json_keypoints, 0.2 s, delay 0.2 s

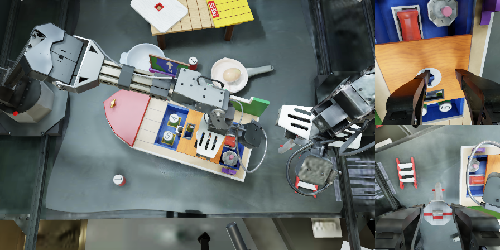R -154 -231 218, -1 0 -100, 33 94 -1, 38. L -127 -35 77, -13 3 -99, -95 29 14, 35. Camera -313 20 825, 30 -1 -95, 0 -100 1
{"right": {"points": [-152.1, -230.7, 338.2, -163.2, -258.5, 218.5, -144.2, -203.8, 218.0]}, "left": {"points": [-111.5, -38.8, 195.9, -153.6, -27.0, 80.7, -101.2, -43.1, 73.3]}}

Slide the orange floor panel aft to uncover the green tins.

{"right": {"points": [-151.9, -230.9, 338.3, -161.1, -253.4, 218.5, -145.8, -209.2, 218.1]}, "left": {"points": [-113.5, -46.9, 187.8, -154.3, -33.5, 72.4, -102.1, -49.5, 65.2]}}
